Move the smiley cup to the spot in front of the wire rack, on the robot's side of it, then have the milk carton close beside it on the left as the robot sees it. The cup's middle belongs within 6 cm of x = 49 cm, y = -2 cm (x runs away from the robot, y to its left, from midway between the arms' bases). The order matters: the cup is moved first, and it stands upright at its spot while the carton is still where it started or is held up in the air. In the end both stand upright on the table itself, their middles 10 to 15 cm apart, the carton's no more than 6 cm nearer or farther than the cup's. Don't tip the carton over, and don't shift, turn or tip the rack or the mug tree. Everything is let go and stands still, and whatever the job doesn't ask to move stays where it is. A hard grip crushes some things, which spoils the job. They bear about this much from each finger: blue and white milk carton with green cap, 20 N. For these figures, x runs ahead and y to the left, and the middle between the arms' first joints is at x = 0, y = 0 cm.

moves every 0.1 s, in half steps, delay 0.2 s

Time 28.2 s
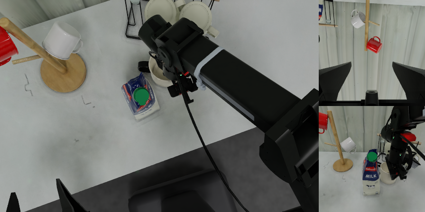C581 R510669295502600499465501594040 L447628238474514596404506473084

R571430481505478487509 L569514563507506505500
R597452479509470482517 L581528548505504504500
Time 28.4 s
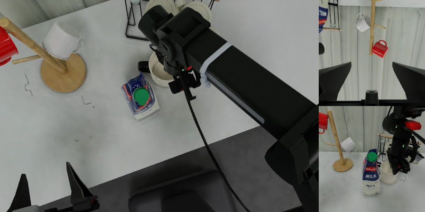C581 R512663295501600499464501593044 L452629244477514596403504476084

R605466480512464479513 L583536542506504502500
R604472482513462481518 L583536540506504500500
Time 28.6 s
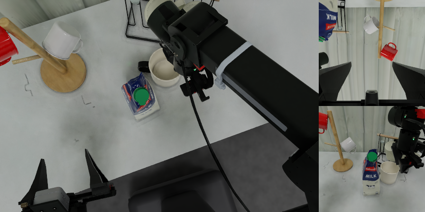C581 R520657292507600502457502590054 L460634249481516597402502480084

R603472486515462482512 L586536539504504499500
R591474490514464484515 L585540541502504501500
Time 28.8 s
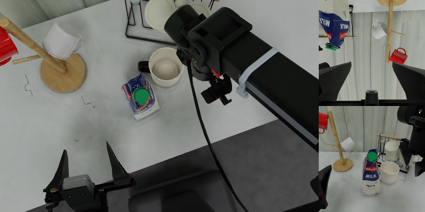C581 R531655289512599506447502585066 L469639253483516597401500483084

R581476493514468484509 L582548544500504500500
R557484495510476489509 L568546548498504499500
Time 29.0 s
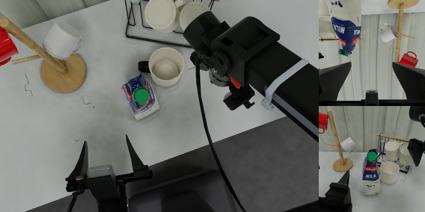C581 R540652287516598511439501579075 L478643257486516598401500486084

R543488498507482492505 L557544548497504501500
R521494501504488495500 L537536539
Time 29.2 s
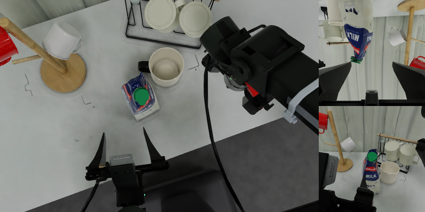C581 R546650286519597515433501574081 L486647262488516598401500488084

R509496503503494497500 L523530530497502503500
L508516513
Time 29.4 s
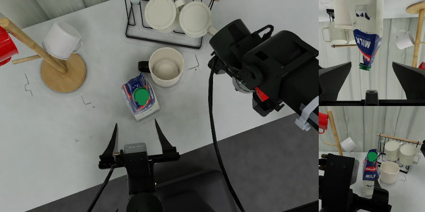C581 R549650286519597517430502572084 L491651267489516598401500489084

L501512503
L496510499
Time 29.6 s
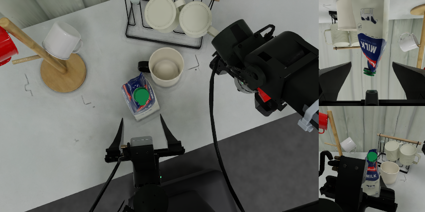C581 R549650286519597517430502571084 L492651268489516598401500489084

L496510499
L496510499
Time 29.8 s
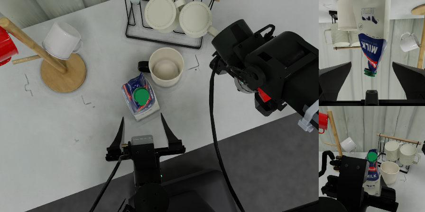C581 R549650286519597517430501571084 L492651268489516598401500489084

L496510499
L496508499
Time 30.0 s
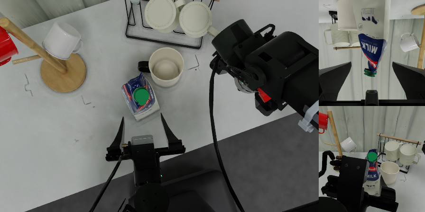C581 R549649286520596518430501571084 L492651268489516598401500489084

L498504499
hold
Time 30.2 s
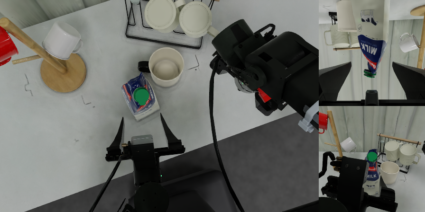C581 R549649286520596518430501571084 L491652268489517598401499489084

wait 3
L498506518
L494510540
L494510559
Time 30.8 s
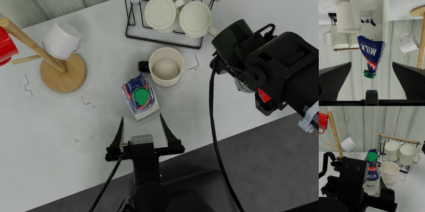C581 R549649286520596518429501571084 L491653270489517598401499489084

L496510560
L498510548
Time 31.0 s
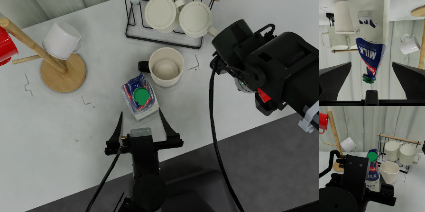C581 R549649286520596518429501571084 L490654274488517598401499488084

L497510537
L497508531
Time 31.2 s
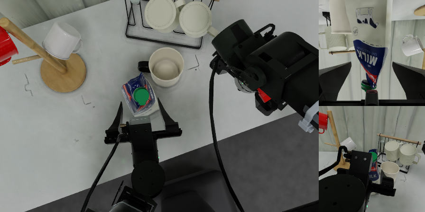C581 R549649286520596518429501571084 L490655280489517598401499489084

L498504523
L500502511499502497495
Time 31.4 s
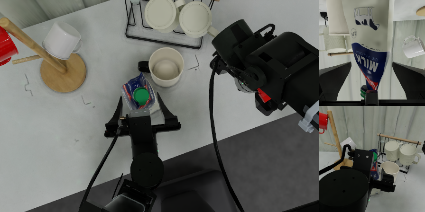C581 R549649286520596518429501571084 L489656282489517598401499489084

L501500503499502497495
L501498503501500498490
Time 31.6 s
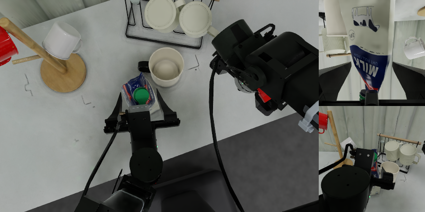C581 R549649286520596518429501571084 L489656283490518598401499490081

L501496503503500499490
L499496502503500499490
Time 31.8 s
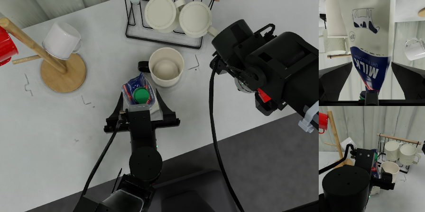C581 R549649286520596518429501571084 L489656283490519598401499490074

L502496501501500498490
L500498500501500498490
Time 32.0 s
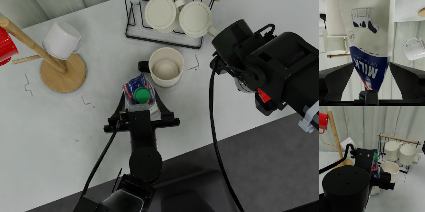C581 R549649286520596518429501571084 L489656283490518598401499490069

L502498501500500500490
L502498501500500500490
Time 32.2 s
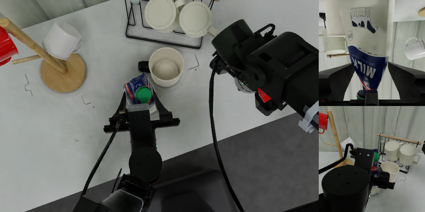C581 R549649286520596518429501571084 L489656284490518598401499490063

L500500500500500500490
L500500500500500500490
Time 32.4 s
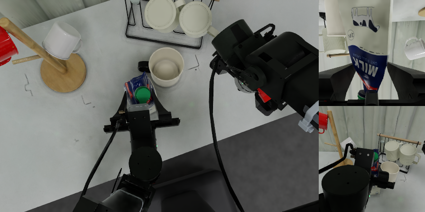C581 R549649286520596518429501571084 L489656284490518598401499490060

L500500500500500500490
L500500500500500500495
